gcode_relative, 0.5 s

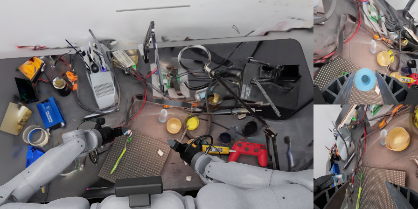R 290 -123 157, 62 52 -58, -20 -61 -76, 55. L 365 80 136, 38 -61 -69, -9 -77 63, 34. Camera -28 -36 1335, 39 -3 -92, -8 -100 0

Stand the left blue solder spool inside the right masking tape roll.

T1 G91 G1 X7.6 Y43.8 Z14.4 A21.3 B1.9 C1.9 S56.1
T2 G91 G1 X-20.9 Y-30.6 Z16.5 A-18.8 B6.8 C4.6 S0.0
